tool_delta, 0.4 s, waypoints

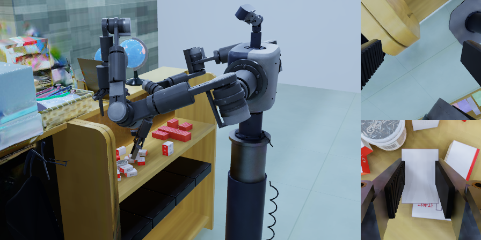R -228 827 1771, -38 92 -10, -22 2 98, 28. L -263 512 1474, 2 100 0, 90 -2 43, 74. Camera 883, 0 34 94, 100 0 0

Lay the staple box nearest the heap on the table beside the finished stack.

R418524466463502579489 L500500500500500500500
